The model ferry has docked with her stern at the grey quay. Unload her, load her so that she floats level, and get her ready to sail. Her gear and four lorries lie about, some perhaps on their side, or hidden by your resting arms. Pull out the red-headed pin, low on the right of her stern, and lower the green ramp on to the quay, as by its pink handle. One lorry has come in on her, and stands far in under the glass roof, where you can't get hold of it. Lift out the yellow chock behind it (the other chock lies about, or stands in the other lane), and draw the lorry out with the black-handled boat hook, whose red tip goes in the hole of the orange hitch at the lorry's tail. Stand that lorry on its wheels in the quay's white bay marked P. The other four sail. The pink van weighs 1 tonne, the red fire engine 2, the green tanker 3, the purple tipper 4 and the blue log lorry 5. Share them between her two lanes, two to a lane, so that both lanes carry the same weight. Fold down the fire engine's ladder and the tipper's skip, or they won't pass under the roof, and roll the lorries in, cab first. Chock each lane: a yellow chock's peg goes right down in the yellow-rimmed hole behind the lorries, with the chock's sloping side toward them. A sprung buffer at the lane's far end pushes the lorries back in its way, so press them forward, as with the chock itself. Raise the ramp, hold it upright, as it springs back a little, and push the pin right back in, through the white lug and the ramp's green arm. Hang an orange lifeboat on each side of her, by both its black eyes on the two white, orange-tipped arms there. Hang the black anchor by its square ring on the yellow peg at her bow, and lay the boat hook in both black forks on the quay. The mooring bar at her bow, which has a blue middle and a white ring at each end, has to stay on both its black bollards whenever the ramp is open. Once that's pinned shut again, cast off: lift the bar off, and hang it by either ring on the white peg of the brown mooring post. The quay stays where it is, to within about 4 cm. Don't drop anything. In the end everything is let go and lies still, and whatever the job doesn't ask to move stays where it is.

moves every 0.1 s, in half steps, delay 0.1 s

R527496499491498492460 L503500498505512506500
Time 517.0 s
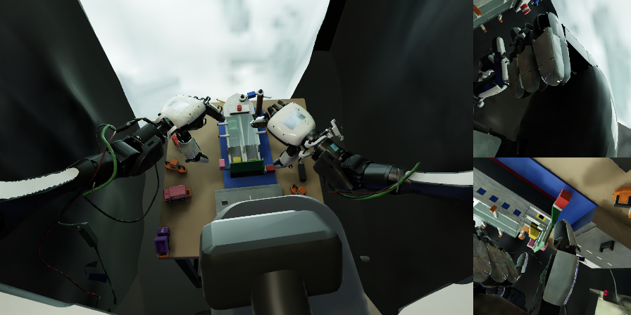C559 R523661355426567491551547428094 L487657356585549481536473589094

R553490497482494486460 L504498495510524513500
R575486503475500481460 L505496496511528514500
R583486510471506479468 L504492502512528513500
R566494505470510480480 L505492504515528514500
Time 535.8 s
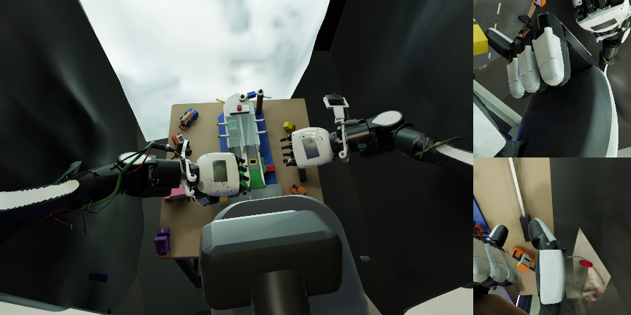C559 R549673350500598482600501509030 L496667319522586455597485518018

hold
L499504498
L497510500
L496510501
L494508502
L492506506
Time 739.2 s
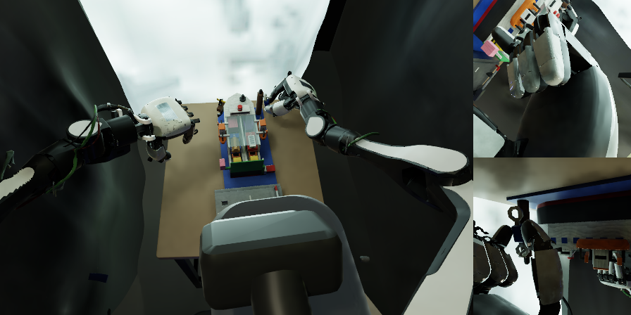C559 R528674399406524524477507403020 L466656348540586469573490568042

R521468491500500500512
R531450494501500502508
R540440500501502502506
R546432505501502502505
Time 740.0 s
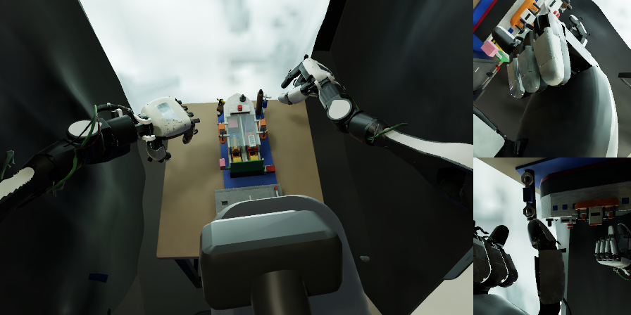C559 R537658398406524524477508403028 L466656348540586469573490568042

hold
hold
hold
hold
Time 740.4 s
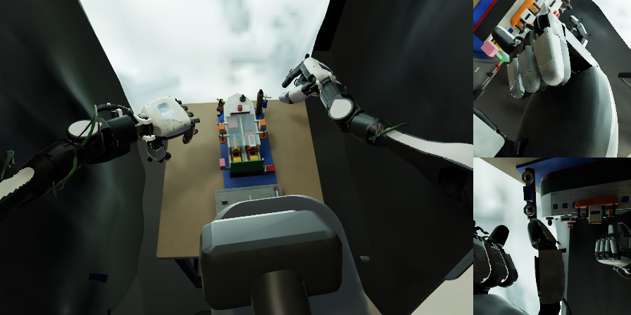C559 R537658398406524524477507403028 L466656348540586469573490568042

hold
hold
hold
hold
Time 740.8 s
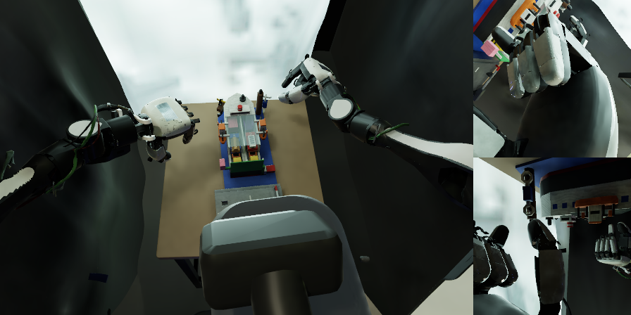C559 R537658398406524524477507403028 L466656348540586469573490568042

hold
hold
hold
hold
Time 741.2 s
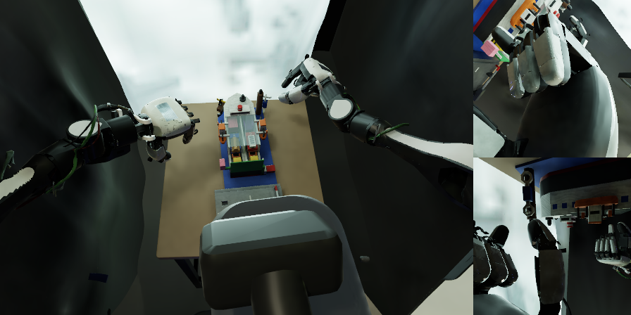C559 R537658398406524524477507403028 L466656348540586469573490568042

hold
hold
hold
hold
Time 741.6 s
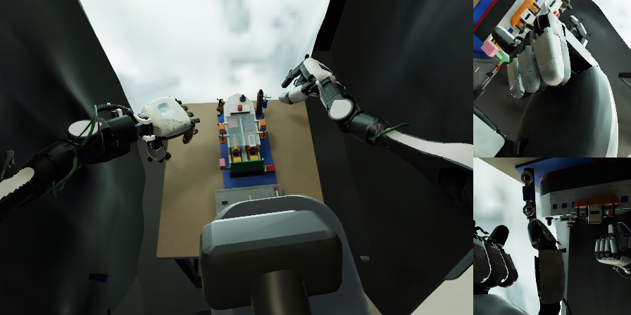C559 R537658398406524524477507403028 L466656348540586469573490568042

done
